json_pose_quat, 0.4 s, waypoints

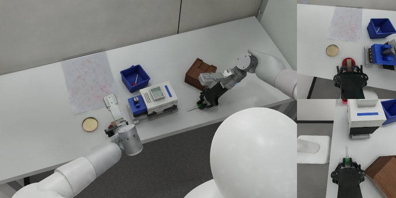R 506 -169 17, -4 64 -77, 100 7 0, 19. L 496 205 38, 65 12 -75, 20 -98 1, 17. Camera -76 235 1119, 51 -15 -84, -28 -96 0
{"right": {"position": [0.506, -0.169, 0.017], "rotation": [0.247, -0.643, -0.687, -0.232], "gripper": 0.019}, "left": {"position": [0.496, 0.205, 0.038], "rotation": [0.030, -0.932, -0.094, -0.350], "gripper": 0.017}}

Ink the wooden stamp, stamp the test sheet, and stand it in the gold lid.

{"right": {"position": [0.506, -0.167, 0.037], "rotation": [0.245, -0.665, -0.664, -0.240], "gripper": 0.000}, "left": {"position": [0.495, 0.206, 0.043], "rotation": [0.032, -0.935, -0.093, -0.340], "gripper": 0.000}}
